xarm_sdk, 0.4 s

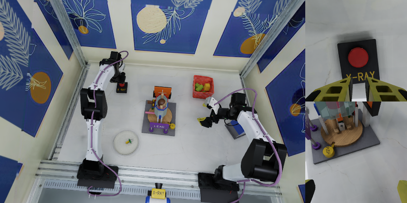R 319 -211 150, 31 76 -58, 93 -38 0, 92. L 538 275 88, 33 -2 -94, -6 -100 0, 15. Camera -119 40 946, 52 2 -85, 7 -100 2
right.set_servo_cartesian([319.5, -210.7, 150.5, 179.8, -54.8, 67.9])
right.set_gripper_position(842)
left.set_servo_cartesian([538.2, 275.2, 88.5, 179.9, -19.4, -3.6])
left.set_gripper_position(134)

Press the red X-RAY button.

right.set_servo_cartesian([319.4, -210.5, 150.7, 179.9, -54.9, 67.9])
right.set_gripper_position(850)
left.set_servo_cartesian([533.9, 275.9, 173.1, 180.0, -25.2, -3.6])
left.set_gripper_position(800)
